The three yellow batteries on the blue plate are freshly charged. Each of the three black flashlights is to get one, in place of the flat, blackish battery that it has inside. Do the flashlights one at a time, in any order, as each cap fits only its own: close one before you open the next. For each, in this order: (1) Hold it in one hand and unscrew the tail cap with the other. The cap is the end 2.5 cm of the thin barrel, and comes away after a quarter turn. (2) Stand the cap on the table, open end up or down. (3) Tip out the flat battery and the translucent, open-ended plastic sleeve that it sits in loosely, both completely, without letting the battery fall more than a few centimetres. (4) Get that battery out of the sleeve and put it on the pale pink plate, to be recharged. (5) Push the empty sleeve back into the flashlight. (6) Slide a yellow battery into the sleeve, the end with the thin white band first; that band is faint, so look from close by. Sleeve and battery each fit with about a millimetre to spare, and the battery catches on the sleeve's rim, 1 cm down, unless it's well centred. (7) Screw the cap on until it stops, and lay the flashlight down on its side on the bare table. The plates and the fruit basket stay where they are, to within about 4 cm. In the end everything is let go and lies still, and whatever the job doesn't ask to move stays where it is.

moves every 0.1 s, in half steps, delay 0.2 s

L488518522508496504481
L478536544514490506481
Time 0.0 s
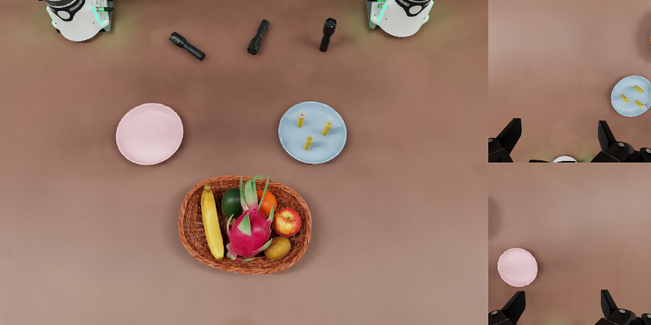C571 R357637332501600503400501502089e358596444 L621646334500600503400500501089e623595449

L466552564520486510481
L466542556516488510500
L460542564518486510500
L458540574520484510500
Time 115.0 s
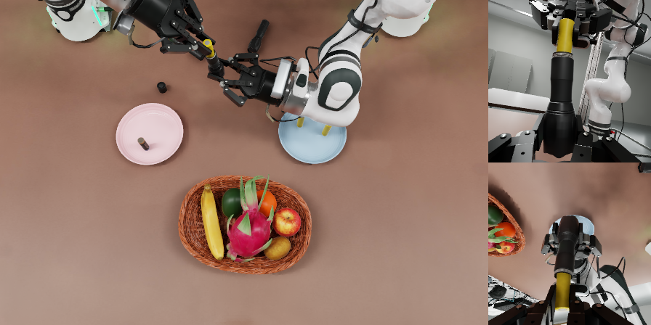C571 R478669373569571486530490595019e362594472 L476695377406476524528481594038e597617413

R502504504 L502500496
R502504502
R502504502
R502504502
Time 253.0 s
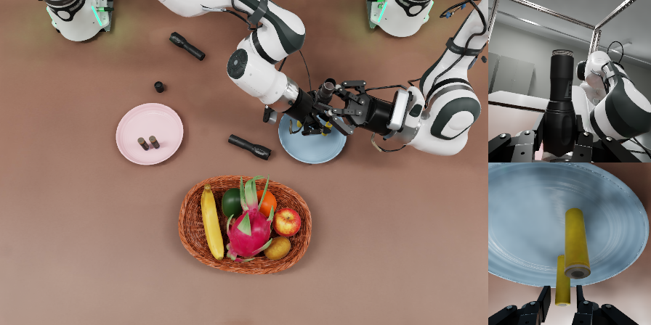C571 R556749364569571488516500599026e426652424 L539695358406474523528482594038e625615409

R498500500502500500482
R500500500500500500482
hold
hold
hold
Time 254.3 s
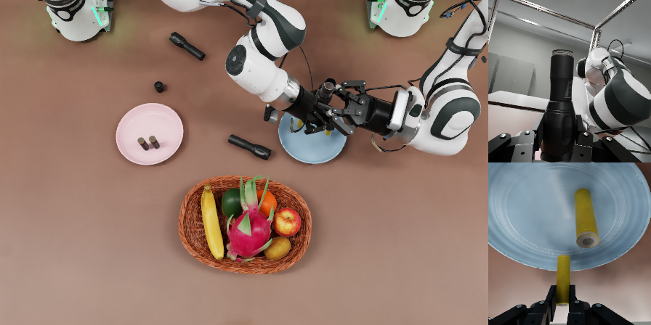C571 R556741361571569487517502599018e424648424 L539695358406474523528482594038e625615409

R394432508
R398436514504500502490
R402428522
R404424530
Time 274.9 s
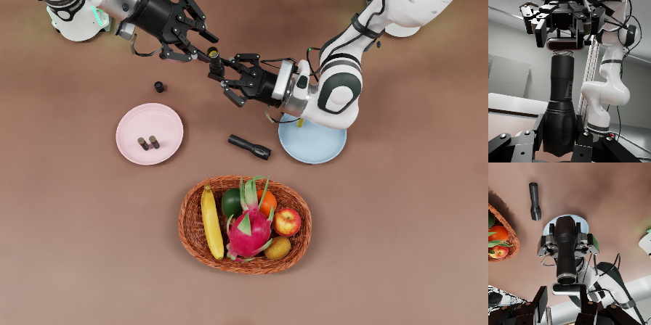C571 R480668371571570491530482594042e359594464 L477693377407473526531484594038e602620408

R456516524484456510513 L488516488478526510490
R448538526480450510500 L488518490486518506490
R446550528478446510500 L490516498492510502490
R448556530478446510500 L494512506494508500490
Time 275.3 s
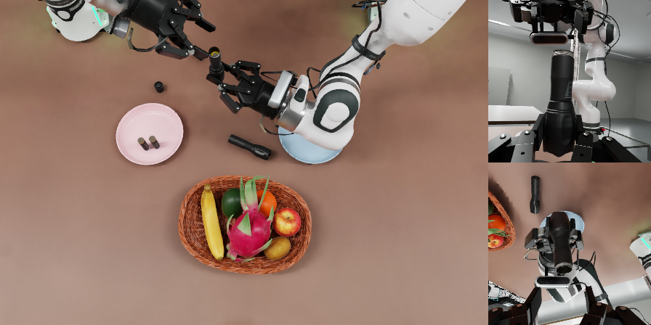C571 R478664372571570497517487598056e358594465 L477693374413470538541496591038e600626403

R452558532478444510500 L498508508494508498490
R456560530478444510500 L500506506494506498490
R456562528478444510500 L500506502494504498490
R456566526476444510500 L500506500
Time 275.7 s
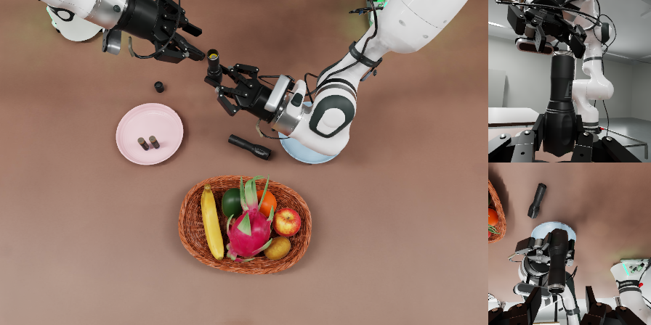C571 R472671376569572507492498600056e357594464 L476694374414470541544498590038e599629402

R456568526476444510500 L498506500
R456568526478444512500 L498504500
R456568526478442512500 L498504500
R456566524478442512500
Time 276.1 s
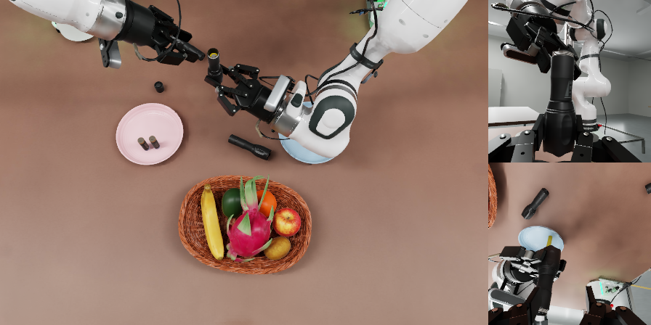C571 R467679379565574516467509594056e358594462 L476695374414471543545499589038e599629402

R456566524478442512500
R454566524478442512500
R454566524478442512500
R454566524478442510500
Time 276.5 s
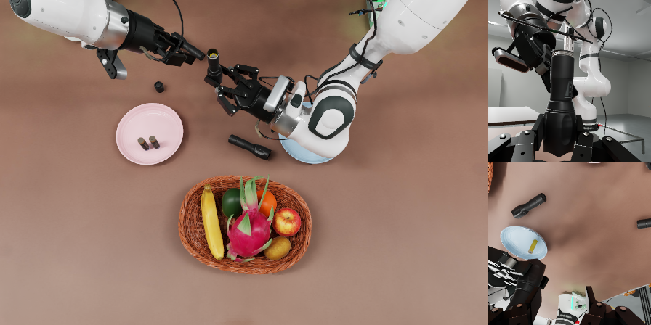C571 R462687383558578524443518580056e360594459 L476695374414471543545499589038e599629401

R452566526478442510500
R450566526478442512500
R450564526478442512500
R450562526480442512500
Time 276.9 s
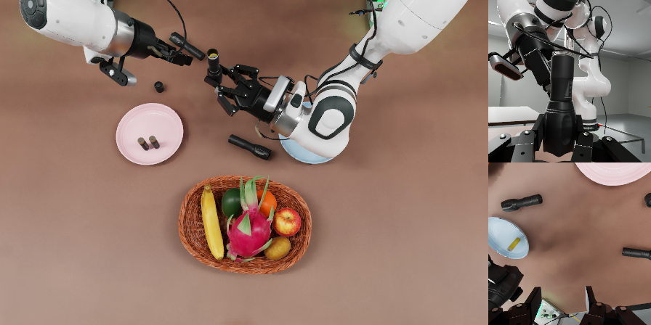C571 R458695386549583528424525559056e362594457 L476695374414471543545499589038e599629401

R450562526480442512500
R450564526480442512500
R450564526478442512500
R450564526478442510500
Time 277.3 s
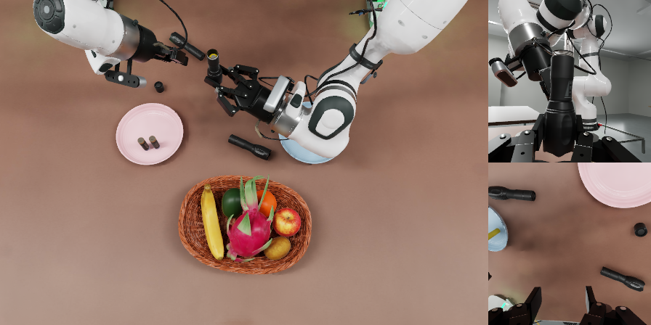C571 R453703389539587530410528534056e363594456 L476695374414472543545499589038e599629401

R450564524476442510500
R450566522476442510500
R450566520474444510500
R452566520474444510500
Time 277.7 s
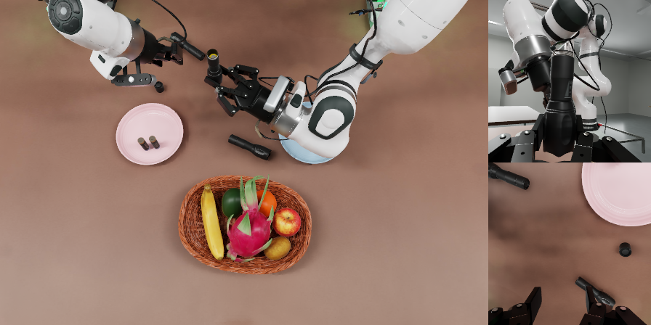C571 R448711393529591531404528506056e364594455 L476695374414472543545499589038e599629401

R452564520474442510500
R450562522476442510500
R450560522476442510500
R450560522476442510500
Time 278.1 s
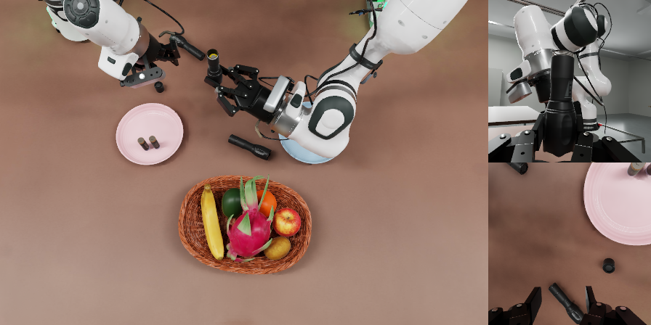C571 R443720395519595526406525478056e365594456 L476695374414472543545499589038e599629401

R452560522476442510500
R452558522474442510500
R452558522474442510500
R452558522476442508500
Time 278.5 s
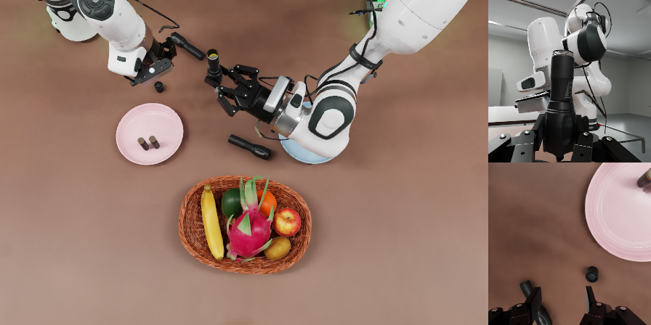C571 R438728398511598519415519452056e365594456 L476695374414472543545499589038e599629401

R454558522476440508500
R456554520478442508500
R466540516482456508500
R474538512488468506500
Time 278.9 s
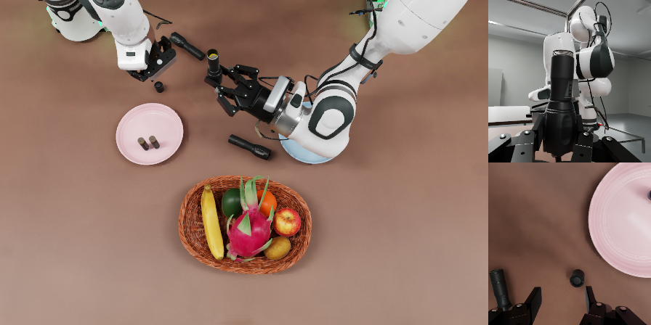C571 R433737401504599509430510429056e366594457 L476695374414472543545499589038e599629401

R482536506490476506500
R484536502492480506500
R486536502494482506500
R486534504496484506500
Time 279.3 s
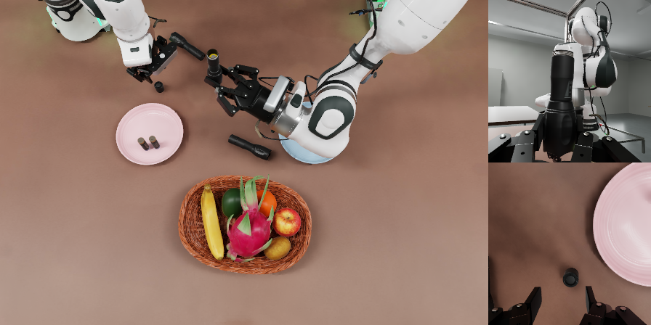C571 R430742403503600504440504420056e367594457 L476695374414472543545499589038e599629401

R486532504496484504500
R488530504496484504500
R486530504494484506500
R488526504496486506500
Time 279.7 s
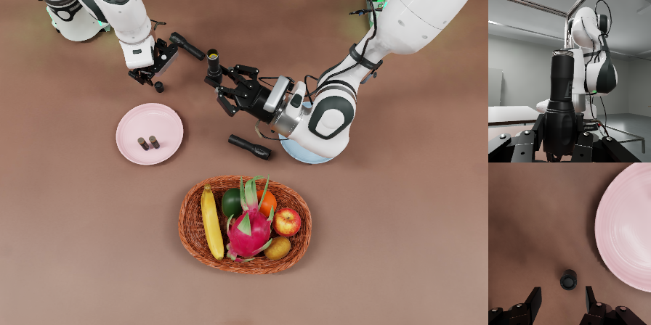C571 R430745403502600502444503418056e369595455 L476695374414472543545499589038e599629401

R488520504496488506500
R490514504498492504500
R490510504498492504500
R490508504498492504500
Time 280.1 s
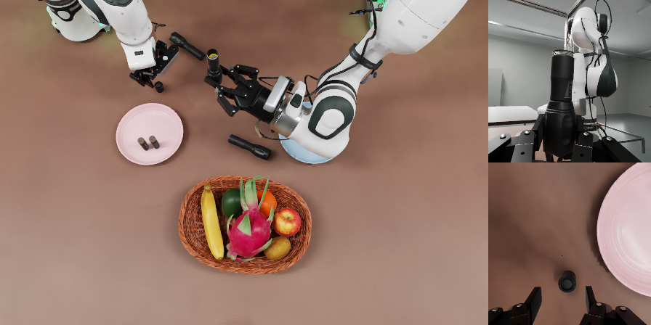C571 R429748403501600501446502416056e371595453 L476695374414472543545499589038e599629402

R490508504498492504500
R492508504498494504500
R494506502
R498504500
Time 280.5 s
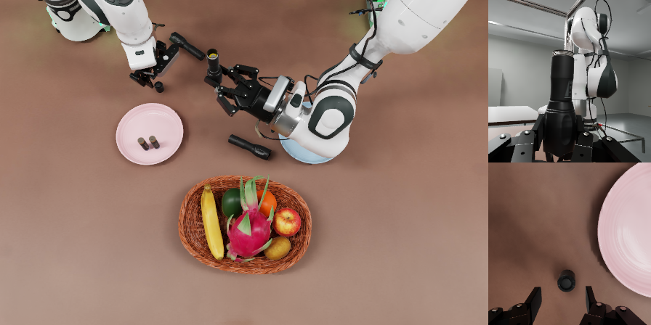C571 R429748403500600501448501414056e371595453 L476695374414472543545499589038e599629402

hold
hold
hold
hold
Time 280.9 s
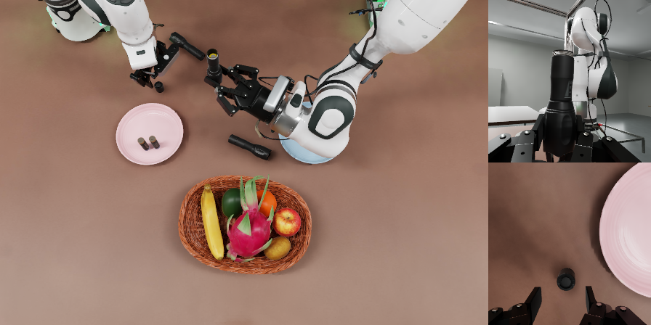C571 R428749403499600500450500414056e371596453 L476695374414472543545499589038e599629402

hold
R500518498
R500534498
R498546498
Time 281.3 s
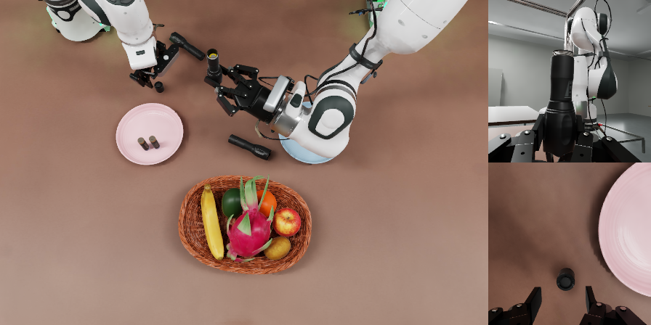C571 R428749403500600500449500414056e372596452 L476695374414472543545499589038e599629402

R496550500
R496546500
R498536500
R500522498
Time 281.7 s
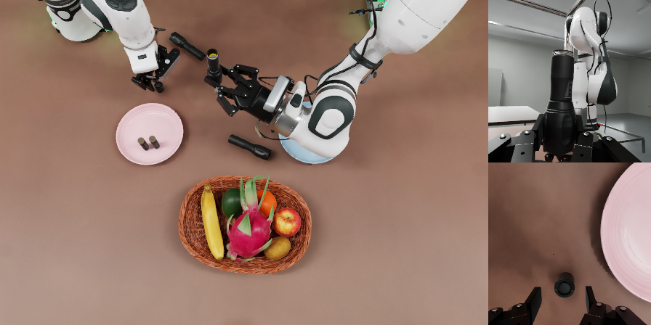C571 R428755403500600500449500414056e375597449 L476695374414472543545499589038e599629402

R502516496
R504514494
R504514494
R504518494
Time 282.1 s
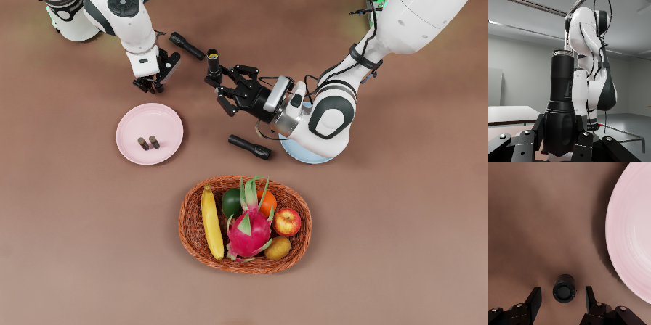C571 R427759404499600500449500414056e379599445 L476695374414472543545499589038e599629402

R504516494
R504512494
R504508492
R506502492
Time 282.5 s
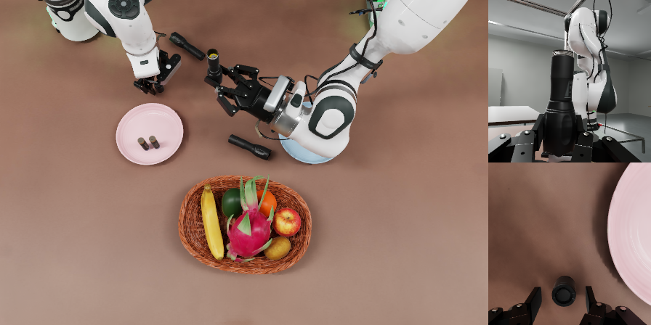C571 R427761404500600500449500414056e381599444 L476695374414472543545499589038e599629402

R506500492
R504500494
hold
hold
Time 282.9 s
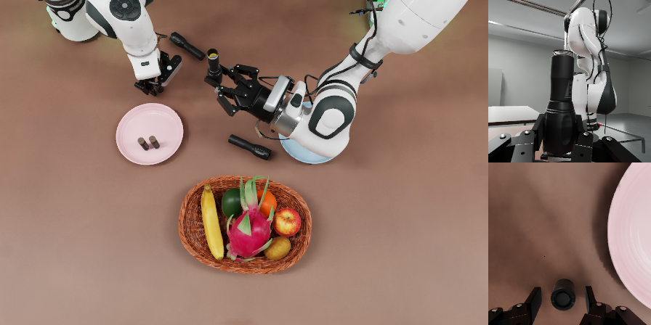C571 R428761403500600500449500414056e381600443 L476695374414472543545499589038e599629402

hold
hold
hold
hold
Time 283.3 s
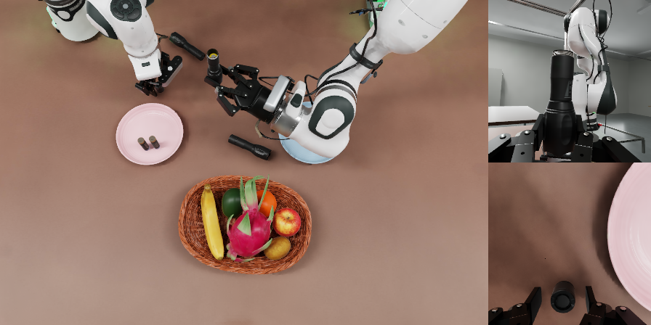C571 R428762403500600500449500414056e382600443 L476695374414472543545499589038e599629402

R498498500500500500460
R498498500500500500460
R500498502500500500460
R500498502500500500463
R500498502500500500473
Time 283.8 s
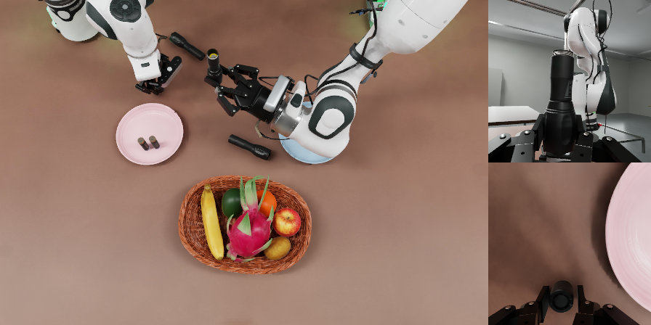C571 R428762403500600500449500414032e382600443 L476695374414472543545499589038e599629402

R500498502500500500473
R500498502500500500473
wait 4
R500454502500496500490
R500408502500494500490
R502364500500482498490
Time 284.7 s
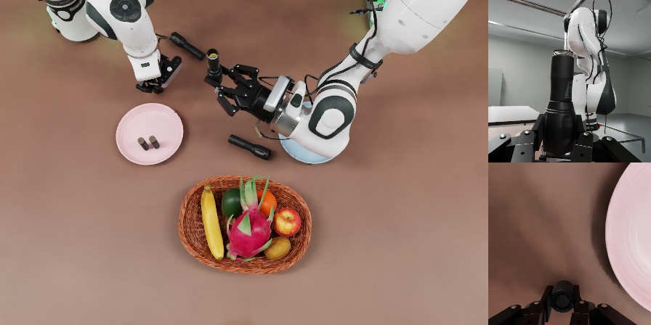C571 R428762403499600500449500414027e381599444 L476695374414472543545499589038e599629402

R500332498498472496490
R506320496496464494490
R512322496498462492490
R534338486498460492490
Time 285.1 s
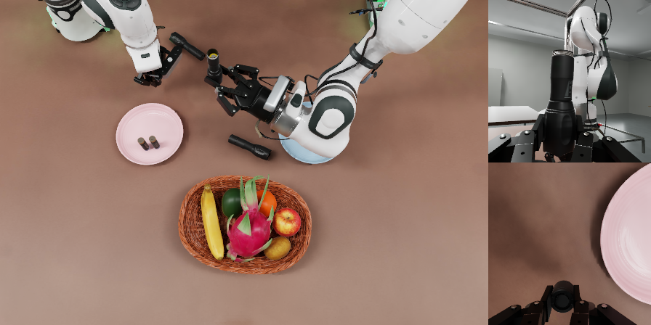C571 R429747402497600501456500410027e371596453 L476695374414472543545499589038e599629402

R554356476500458494490
R576372466502458494490
R590384462502456496490
R600388458504456498490
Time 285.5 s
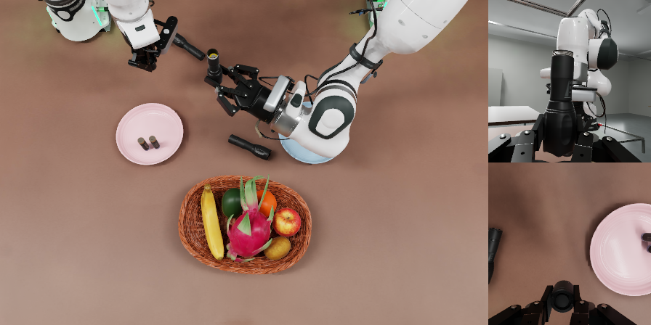C571 R432722399498600499472498404027e357594466 L476695374414472543545499589038e599629402

R602392456504456498490
R606396452504456500490
R608400448504454500490
R610402446504454500490
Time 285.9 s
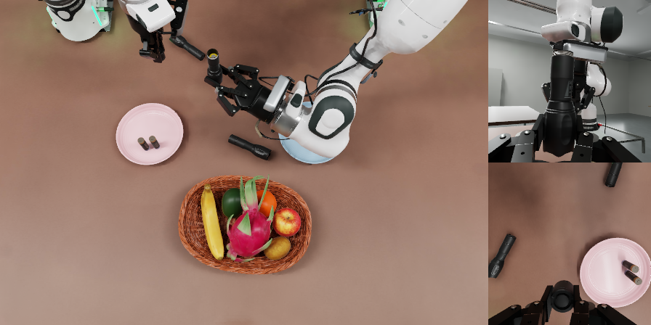C571 R443703393499600498491498400027e357594465 L476695374414472543545499589038e599629402

R612402446506454500490
R612402446506454500490
R614400446504454502490
R616400446504454500490
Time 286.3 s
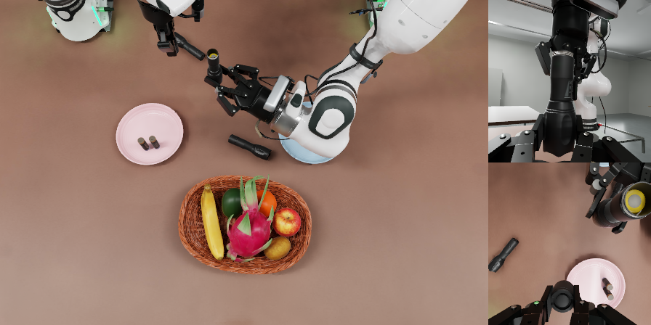C571 R455686386500600498510498401027e364594460 L476695374414472543545499589038e599629402

R618398446504454500490
R600434456504462500490
R582470468504470500490
R564500478504476500490
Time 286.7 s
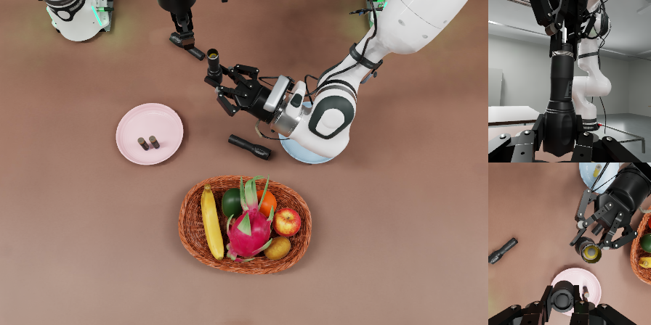C571 R467670378499600498528498404027e373596453 L476695374414472543545499589038e599629402

R552514488504480500490
R546512492504482500490
R544508494502482500490
R542504496502482498490
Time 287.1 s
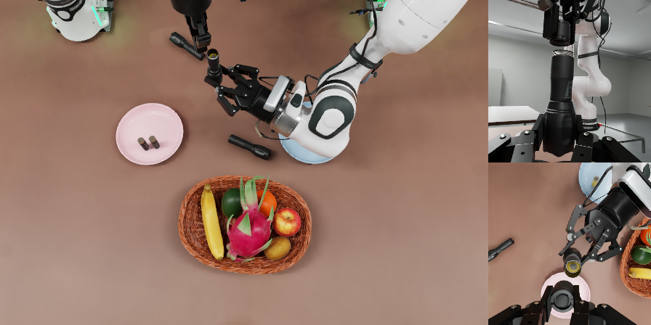C571 R473668374499600499535499406027e379598447 L476695374414472543545499589038e599629402

R536504498502484498490
R532504502502486498490
R528504504502488498490
R526504504504488498490
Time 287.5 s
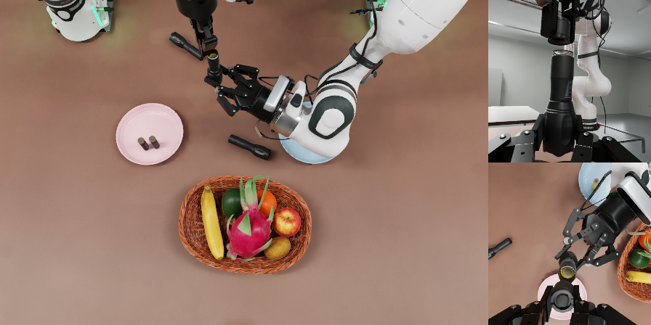C571 R476668373499600499537499407027e381599446 L476695374414472543545499589038e599629402

R526504504504488498490
R526504504504488498490
R524504504502492498490
R518504504502494498490
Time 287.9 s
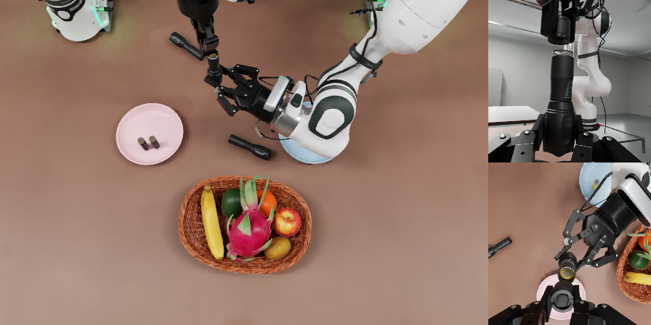C571 R476668373499600499539499408027e382599445 L476695374414472543545499589038e599629402

R510502504
hold
hold
R498498502
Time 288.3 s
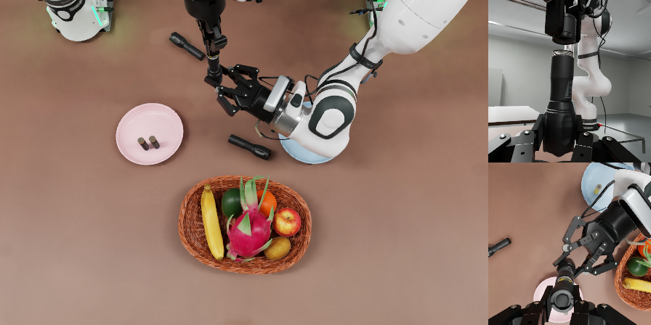C571 R479669373499600499543500410027e384600444 L476695374414472543545499589038e599629402

R498498504
R498498506
R500498506
R500498506
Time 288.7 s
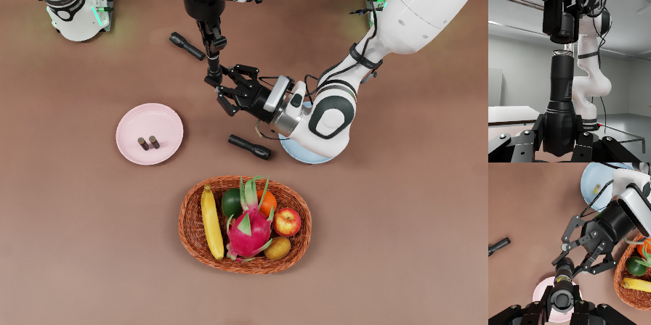C571 R479669372499600499543499410027e384600444 L476695374414472543545499589038e599629402

R498498506
R498498504
R496498504
R496498502
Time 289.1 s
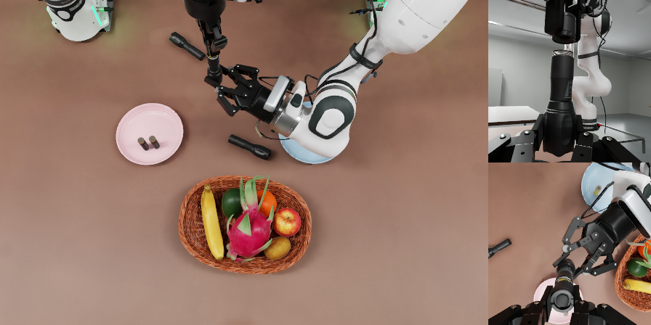C571 R479669373499600500542500409027e384600444 L476695374414472543545499589038e599629402

R496498502
R496506502
R496514502
R496522502
R498528502
R500526500
R502526498
R502524498
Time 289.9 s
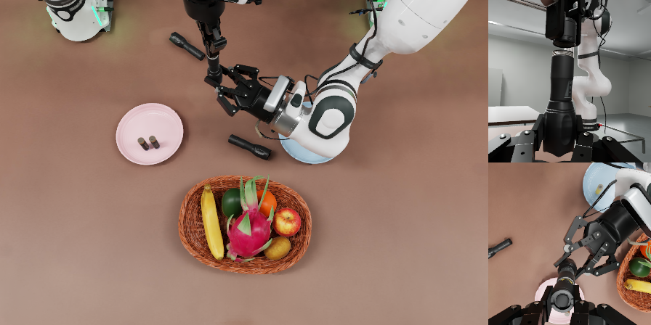C571 R479670373499600500542501409027e384600444 L476695374414472543545499589038e599629402

R502526498
R502526498
R502524500
R500518500
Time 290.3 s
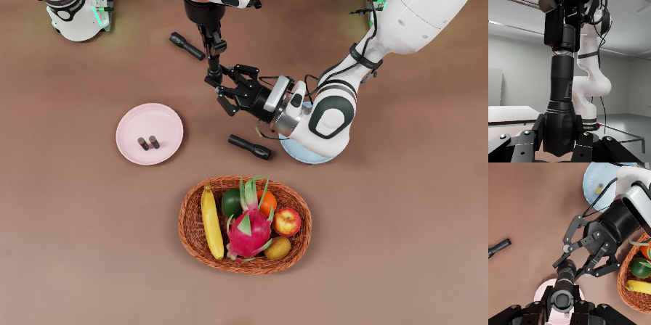C571 R479672373499600500542501409027e384600444 L476695374414472543545499589038e599629402

R502514500
R502514500
R502514500498516500490
R502514500498532500490
R502512500498548500490 L500496498
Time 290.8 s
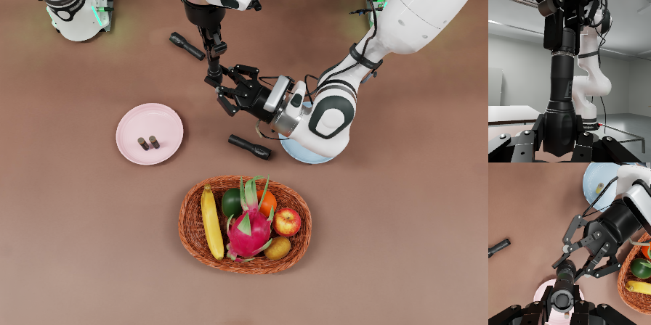C571 R479673373499600500542501409027e384600444 L476695374414472543545499589038e599629402

R502512502498556500490 L500496498
R502512502498558500490 L500496498
R502512502500558500490 L500496500
R502512500500560500490
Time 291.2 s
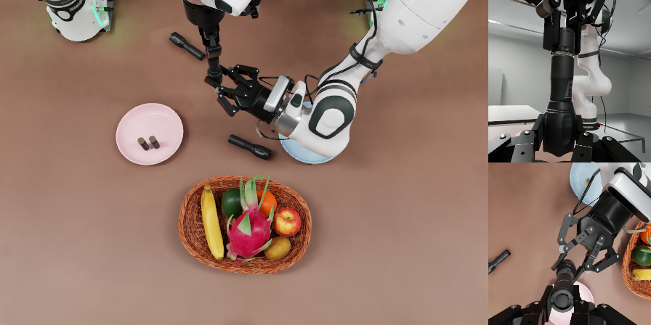C571 R479673373499600500522500403027e384600444 L476695374414472543545499589038e599629402

R502512500500560500490
R502512500500560500490
R502512500500560500490
R502512500500560500490
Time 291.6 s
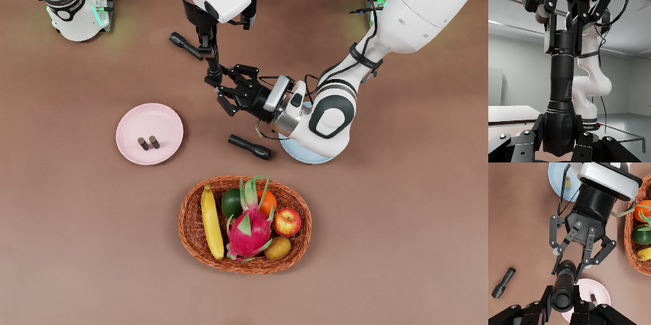C571 R479673373499600500494500400027e384600444 L476695374414472543545499590038e599629402

R502512500498560500490
R502512500498590500490
R502512500498620500490
R502512500500642500490
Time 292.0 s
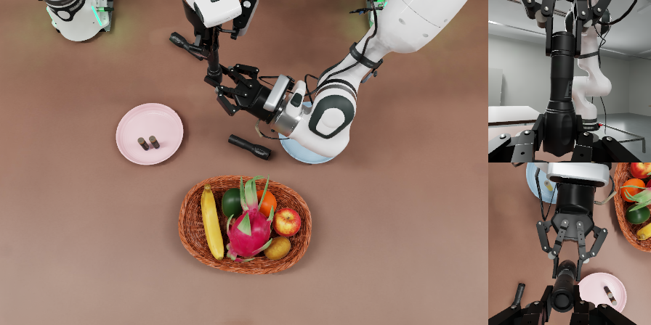C571 R479673373499600500464500407027e384600444 L476695374414472543545499589038e599628402

R502512498500648500490
R502512498500610500490
R502512498498612500490
R502512498498626500490
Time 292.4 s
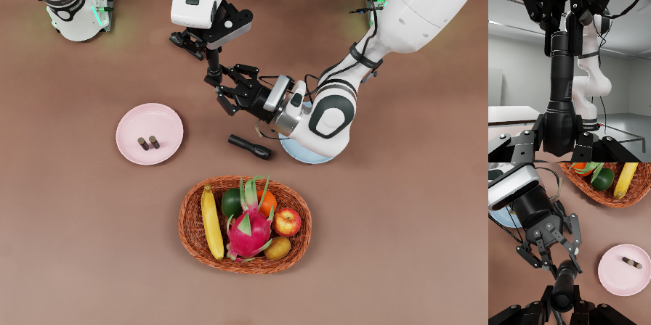C571 R479673373500600500414500449027e384600444 L476695374414472543545499589038e599628402

R500512498498640500490
R500512498498608500490
R500510498498614498490
R498510498498584498490
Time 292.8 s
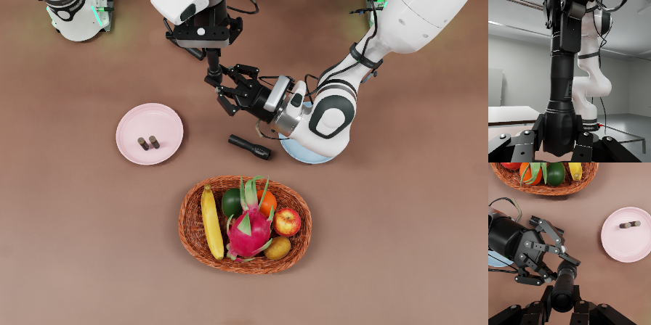C571 R479674373499600500400499507028e384600444 L476695374414471542545499590038e599629402

R498508498498558498490
R498508498498530498490
R498508496498518498490
R498508496498514498490
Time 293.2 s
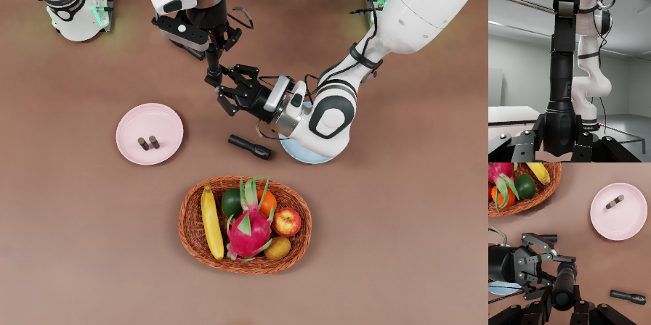C571 R479674374499600500409499542027e383600445 L476695374414471542545499589038e599629402

R498508496498512500490
R498508496498510500490
R498506498500506500490
R498506498
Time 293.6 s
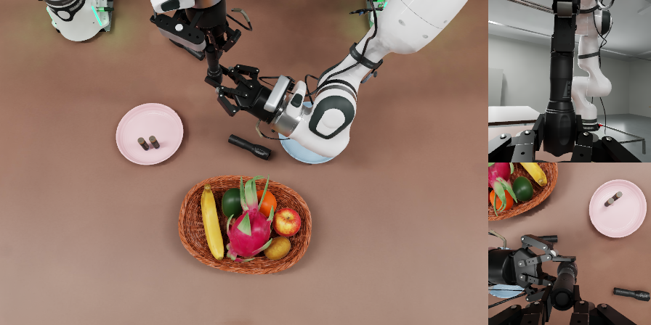C571 R479674374500600500411500546027e383600445 L476695374414471542545499590038e599629402

R498506498
R498504498
R498504498 L498496500
R498504498 L498496500
